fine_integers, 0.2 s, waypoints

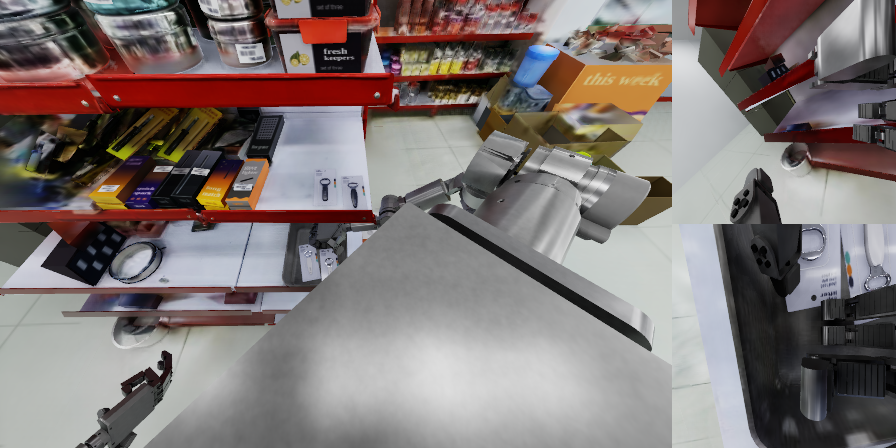R 386 -334 23, -20 -7 -98, -98 -9 20, 38, tips -59 -67 136, -66 -110 132, -44 -130 132, -6 -90 64. L 494 432 -26, 84 46 -28, 41 -89 -22, 129, tips -62 47 147, -94 191 126, -74 219 119, -11 105 32. Base. Head -45 55. Camera 43 -43 804, 42 -40 -81, -70 -71 -2
38641,-33388,2344,21917,-19821,-1492,3752,-5907,-6659,13638,-6642,-10970,13197,-4361,-12963,13245,-552,-9024,6446,49446,43243,-2636,-22017,-2967,-15597,12893,-6199,4724,14662,-9421,19100,12620,-7375,21897,11915,-1117,10474,3201,0,0,0,-7843,9580

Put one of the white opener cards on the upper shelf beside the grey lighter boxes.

38054,-32930,2304,21895,-19749,-1530,4028,-5911,-6746,13573,-6647,-10980,13204,-4327,-12887,13199,-559,-9007,6390,49449,43256,-2624,-22010,-2971,-15598,12900,-6162,4709,14657,-9457,19158,12600,-7361,21876,11927,-1110,10473,3225,-2,1,-1,-7822,9584
